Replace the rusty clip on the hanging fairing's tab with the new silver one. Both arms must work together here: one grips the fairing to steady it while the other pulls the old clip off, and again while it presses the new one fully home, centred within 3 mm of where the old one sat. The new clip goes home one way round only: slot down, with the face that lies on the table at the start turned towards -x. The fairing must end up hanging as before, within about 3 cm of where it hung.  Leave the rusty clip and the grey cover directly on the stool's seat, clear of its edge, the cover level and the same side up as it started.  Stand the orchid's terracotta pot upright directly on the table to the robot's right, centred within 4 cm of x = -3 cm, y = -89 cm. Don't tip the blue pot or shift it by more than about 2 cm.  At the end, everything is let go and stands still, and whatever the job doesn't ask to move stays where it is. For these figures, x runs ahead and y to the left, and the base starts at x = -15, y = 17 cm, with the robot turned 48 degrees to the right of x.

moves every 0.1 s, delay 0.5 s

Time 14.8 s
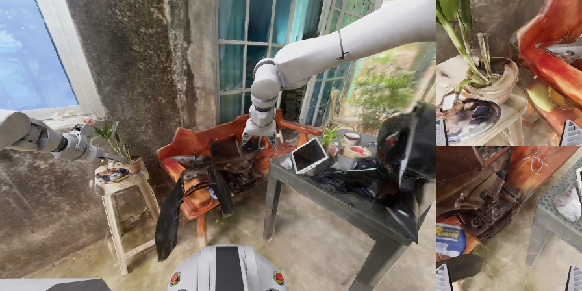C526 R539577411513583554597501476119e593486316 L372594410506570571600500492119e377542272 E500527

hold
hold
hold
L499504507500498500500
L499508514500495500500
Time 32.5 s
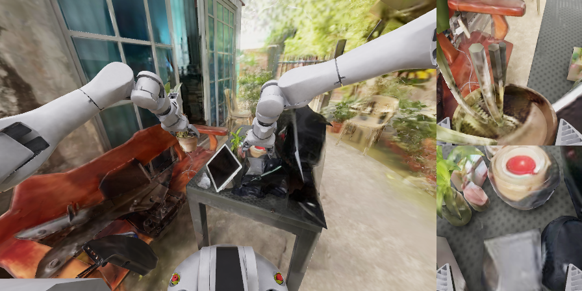C527 R546593411505584554596511473113e602495311 L464573426513571569598499482107e400521308 E500527

R501507503500500502500
R501508503
R502508502
R502509501500501501500
R501509501e503511500
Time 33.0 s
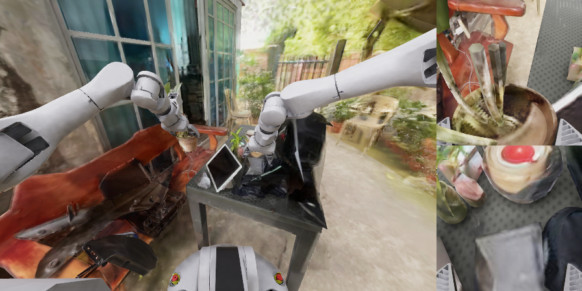C527 R547600413503585553595515471111e603502312 L464573426513571569598499482107e400521308 E500527

R502506501e503510500
R501504500
R501502500
hold
hold
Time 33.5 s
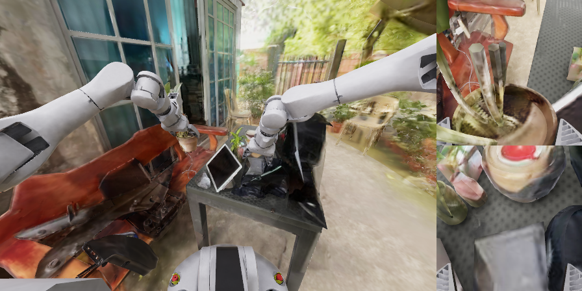C527 R547603414501585553594517471111e604504312 L464573426513571569598499482107e400521308 E500527

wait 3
R500503502
R500506503
R499512506
R498517509 Le498487498
R498520509 Le497484498
R499521507 L499492503
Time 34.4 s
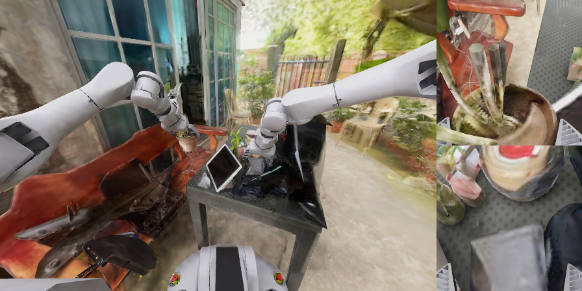C527 R548604414501585553594518470111e604506312 L464573426513571569598499482107e400521308 E500527

R500518502e497516503
R501514499e500514501 L500505499
R502511497 L499504499e498489498
R502509496 Le498489498
R502508495498499500491 L500494502
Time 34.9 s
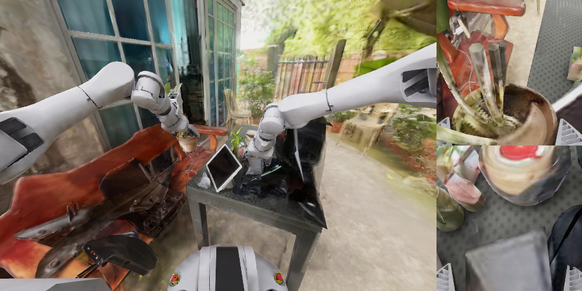C527 R548609420501584555594519470111e602510314 L464573426513571570598499482107e399518307 E500527

R502508495498499500491
R501508495498500500483 L501503499
R500508493498499500483 L501503499
R500508493498499500483
R500508493498499500483
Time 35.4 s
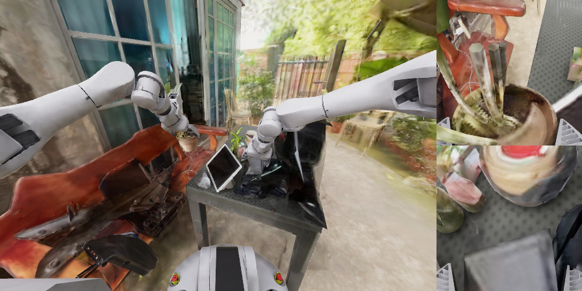C527 R547611422501584555594518471109e601514315 L464573426513571570598500482107e399515307 E500527

R500508493498500500491
R500508493498500500491
R500508493498500499491
R500508493
R500504493
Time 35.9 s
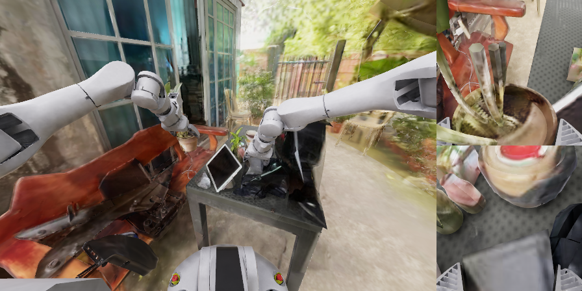C527 R548611422500583555594519471094e601514315 L464573426513571570598500482107e399515307 E500527

R500500494
R500486493
R498473493
R497462497 Le499489498
R498460497 Le499487498
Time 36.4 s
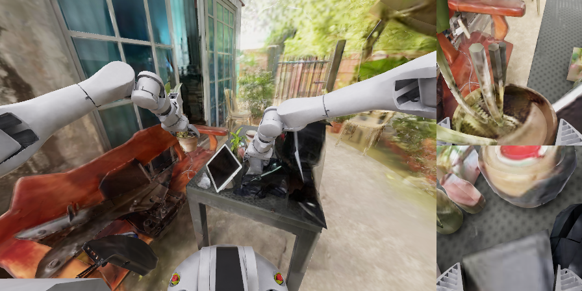C527 R548611422501584555594519471094e601513315 L465573426513571570598500482107e399515307 E500527

R498461497 L498492503
R497461496
R497461496e504487495 L499505499
R497461496e503487495 L499503499
R498476496 Le500489498
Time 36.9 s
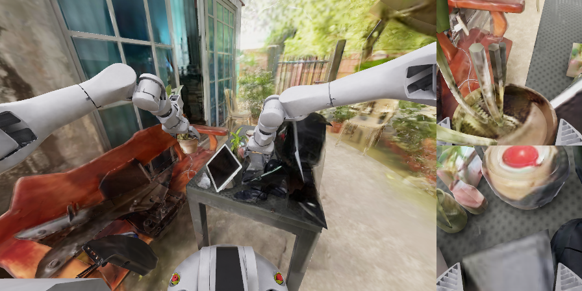C527 R548602419501585553594517470094e602508314 L465574426513571569598499482107e399513307 E500527

R499475494500498501490 Le500488498
R499468490499496501490 L500494502
R500468492500496501490
R505476487500492500490 L500503499
R510481478500486500490 L500503499
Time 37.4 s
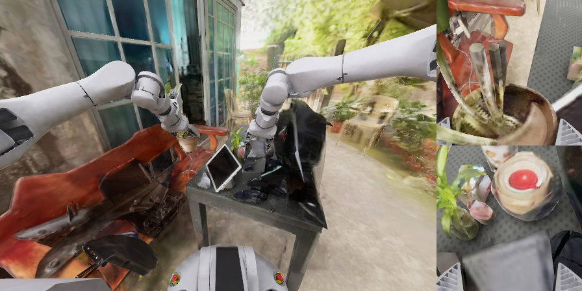C527 R547584417501585553594517470094e604501311 L465574426513571569598500482107e399512306 E500527

R515485474501482501490e529492471 L508500499
R518491472500481501490e528496469 L517499498e507490505
R515488475500483500490 L528498496e512489510
R514491478500485500490 L534491497501498500490
R512495480500488500490 L533493497
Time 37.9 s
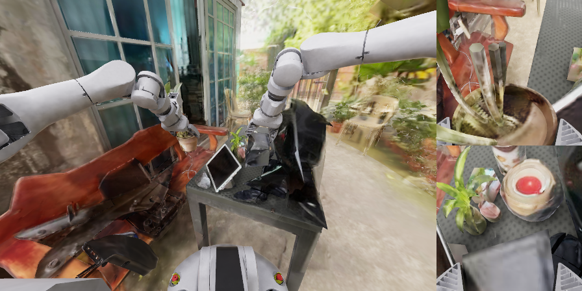C527 R548572412495585552596517480094e609497306 L464573426513571570598500482107e399509306 E500527

R511496480500488501490 L535498495
R510494480500487501490 L536498495500498500490e521482513
R511494480500487500490 L537498494e526469512
R511494481500487500490 L536486498502498500490
R511494480499487501490 L537482500503498500490
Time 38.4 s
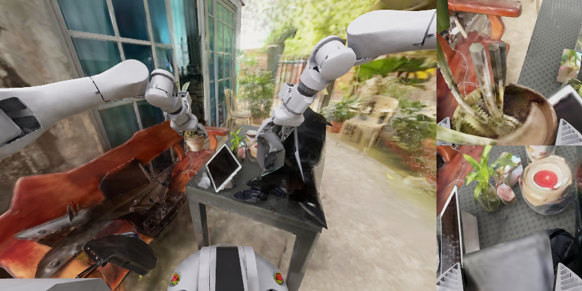C527 R555568400480585549598517510094e620497294 L475572424512571570599499484107e404506310 E500527

R511495480499487501490 L537488498
R511497479499487500490 L536488498502499501490
R511498478499487500490 L536491497501498501490e540469504
R510499478499488501490 L536490498
R509499477498487501490 L538488501503499500490
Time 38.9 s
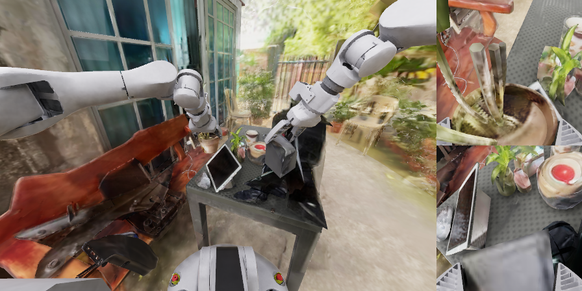C527 R560566390469585543593517533094e625500288 L493573421510572569599499487107e416497316 E500527

R509498477499486501490e506500488 L536496500e541485502
R508498478499487501490e506497486 L533498500501498501490e541487500
R507489482501487501490 L535497505
R507488482501486501490 L534502508
R507492481501487501490 L532507508
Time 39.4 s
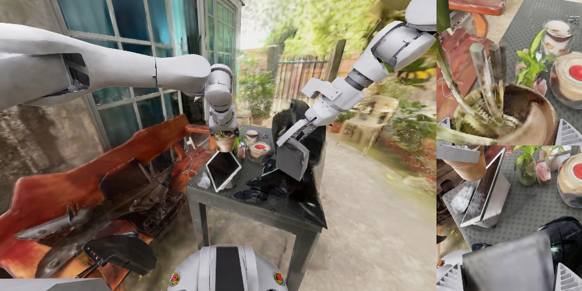C527 R566563381460585535582517554094e628504284 L512570418508571570599499489107e433486319 E500527

R506493484501488501490 L530508507e541499496
R504494487501490501490 L526507505e539496493
R504495489501492501490e502494491 L522499507
R503496491500494500490e501491492 L517499507
R502488498503495500490 L511504505
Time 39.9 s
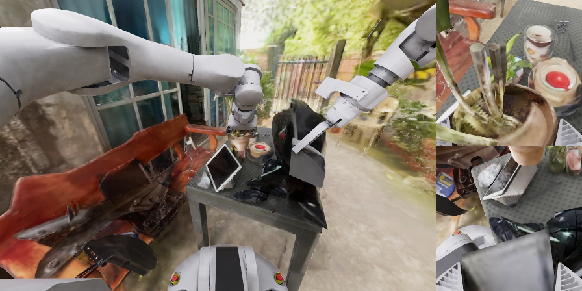C527 R572562370453585522567518572094e630504278 L529570420507570571600499492107e453483319 E500527

R501493497502496500490 L507504503e516499495
R501498496500497500490 L506503502e514497494
R501498496500497500490e500490496 L506497504
R501499496500497500490e500489495 L505498504
R499490500502496501490 L503502503
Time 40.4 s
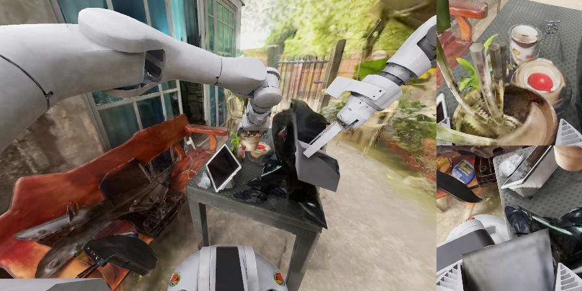C527 R575561364450585515556518581094e631504274 L541572422507570571600499491107e468484318 E500527

R499494497501497501490 L504503503
R501498496500497500490 L504503503
R500498497e499487496 L501502502
Re499488496 L499502501
R498492503 L498501501
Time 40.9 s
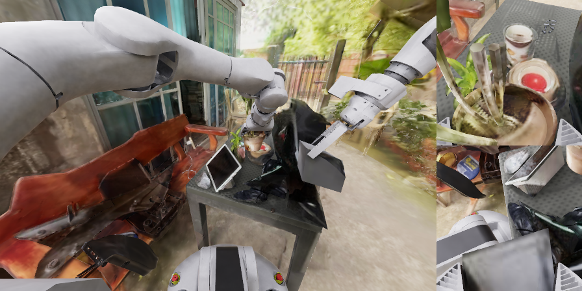C527 R576561362449585513552518583094e631502272 L545573423507570571600499491107e473485316 E500527

R497495501 L498501502
R497497500 L497500502
R497497500 L497500501
R498498500 L498500501
R498499500
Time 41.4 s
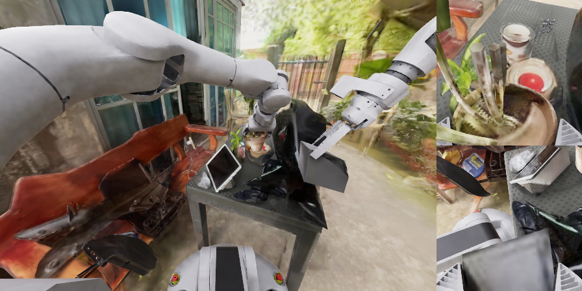C527 R577561361449585511550519585094e631499271 L547574423507571571600499491107e476486316 E500527

hold
hold
hold
L500508501
L500516502
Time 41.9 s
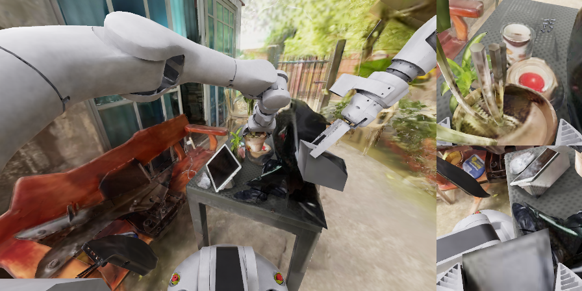C527 R576560361449585512549518585094e631499271 L546574423506571571600500491107e476486316 E500527

L501527503
L502533505
L502531504
L502531503
L502534504
L502532504
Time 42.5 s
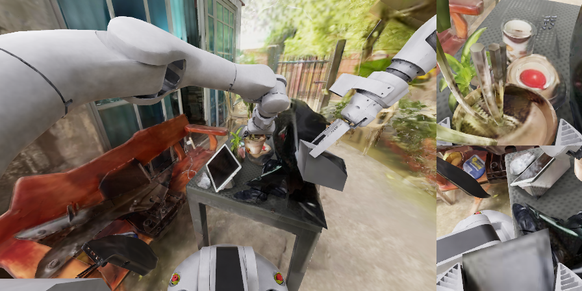C527 R576560361448585512549518585094e631498271 L546577423506571570600500491107e476488316 E500527

L502532503
L502534503
L502525501
L502521500e501517503
L501523502e501519502
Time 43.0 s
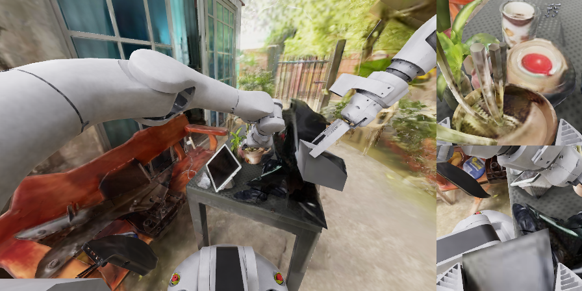C527 R576560361448585512549518585094e631498271 L547594426506571570600500491107e480498318 E500527

L498526500
L499521499
L501512500
L500507501
L501502502
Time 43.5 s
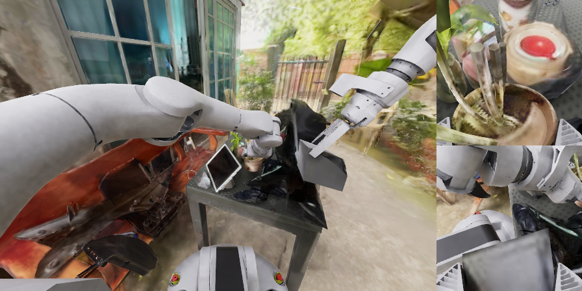C527 R576560361448585512549518585094e631498271 L548607427507571571600500491107e483507319 E500527

hold
L500500501500500500515
L500500500500500500515
L500500500500500500511
hold
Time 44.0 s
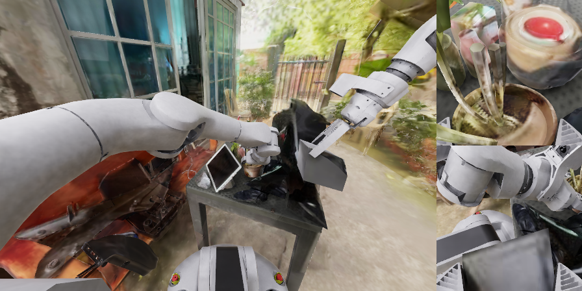C527 R576560361448585512549518585094e631498271 L547615426506571570600500492107e484513319 E500527

hold
hold
hold
L499496496
L499492493
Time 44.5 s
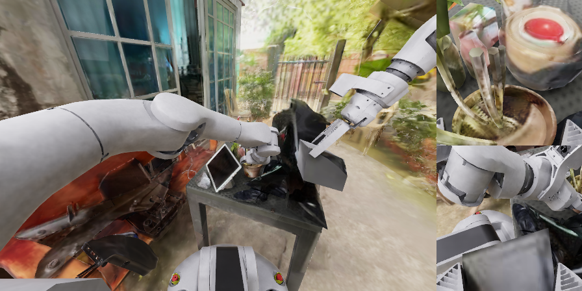C527 R576560361448585512549518585094e631498271 L547615427506571570600500492119e484513319 E500527

L499482487
L498475482
L497467478
L496462477
L496456476
L496451475
L496454477501503499500e484453488
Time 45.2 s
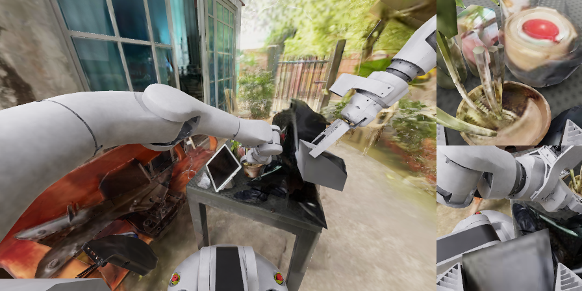C527 R576560361448585512549518585094e631498271 L547612423506571570600500491119e481510320 E500527

L495460479501506499500e483454485
L496467484502512499500
L497477486503516499500
L493484487502518500500
L495485486502518499500e466477489
